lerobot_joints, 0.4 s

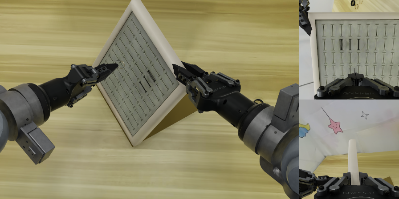R joints -65 46 -8 127 70 -22 18, 415 13 202, 63 68 -37, 48 -72 -51, 16. L joints 84 -27 -14 -122 46 -9 19, 425 128 147, 59 -63 -51, -30 41 -86, 2. Camera 97 40 1000, 30 2 -95, 6 -100 0
{"right_j1.pos": -65.2, "right_j2.pos": 46.3, "right_j3.pos": -8.1, "right_j4.pos": 126.8, "right_j5.pos": 70.3, "right_j6.pos": -22.4, "right_j7.pos": 17.7, "right_grip.pos": 16, "left_j1.pos": 84.1, "left_j2.pos": -26.7, "left_j3.pos": -14.2, "left_j4.pos": -121.8, "left_j5.pos": 45.9, "left_j6.pos": -8.9, "left_j7.pos": 19.1, "left_grip.pos": 2}

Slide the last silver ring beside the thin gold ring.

{"right_j1.pos": -65.2, "right_j2.pos": 46.3, "right_j3.pos": -8.1, "right_j4.pos": 126.8, "right_j5.pos": 70.3, "right_j6.pos": -22.4, "right_j7.pos": 17.7, "right_grip.pos": 0, "left_j1.pos": 91.9, "left_j2.pos": -23.1, "left_j3.pos": -17.0, "left_j4.pos": -127.6, "left_j5.pos": 45.9, "left_j6.pos": -3.9, "left_j7.pos": 18.0, "left_grip.pos": 0}
